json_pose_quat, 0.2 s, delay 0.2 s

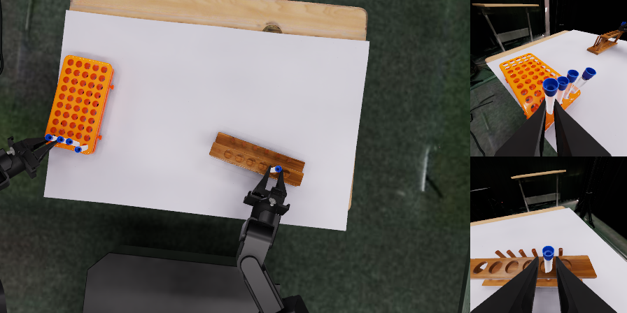R 493 -220 98, 92 -16 -35, -20 -97 -9, 27. L 506 332 80, 62 -68 -39, -74 -68 1, 11. Camera 469 -128 1507, 4 1 -100, 12 -99 0
{"right": {"position": [0.493, -0.220, 0.098], "rotation": [0.022, 0.813, -0.110, 0.571], "gripper": 0.027}, "left": {"position": [0.506, 0.332, 0.080], "rotation": [0.224, 0.765, -0.334, 0.503], "gripper": 0.011}}

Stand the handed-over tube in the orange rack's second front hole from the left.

{"right": {"position": [0.494, -0.220, 0.099], "rotation": [0.022, 0.813, -0.110, 0.572], "gripper": 0.028}, "left": {"position": [0.507, 0.329, 0.069], "rotation": [0.231, 0.769, -0.330, 0.496], "gripper": 0.005}}
